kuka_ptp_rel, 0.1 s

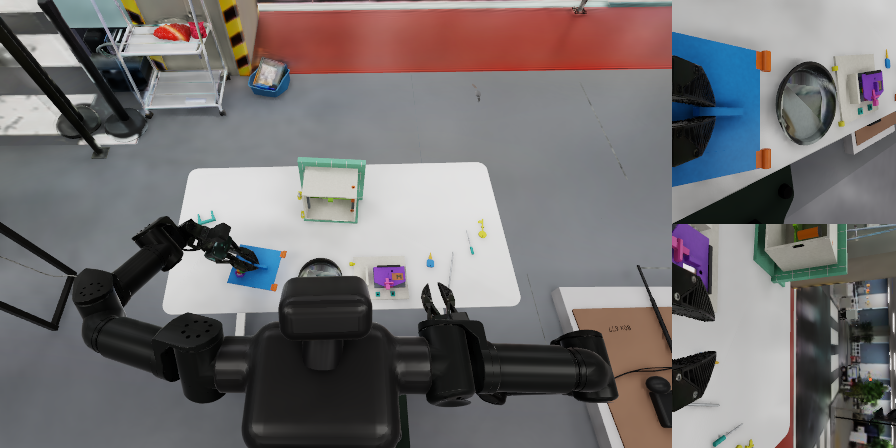R joints 2 -85 80 -120 -31 -50 -59, 292 -313 128, 96 8 -28, 9 -100 0, 29. L joints -56 70 -81 -85 31 -15 -65, 376 249 81, -13 -70 -70, -98 17 1, 8. Camera -122 -30 1256, 49 1 -87, 1 -100 -1

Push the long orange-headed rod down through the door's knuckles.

R: PTP_REL {A1 0.25, A2 -1.54, A3 0.27, A4 -2.01, A5 -3.74, A6 0.26, A7 -0.24}
R: GRIP(29.8)
L: GRIP(0.0)
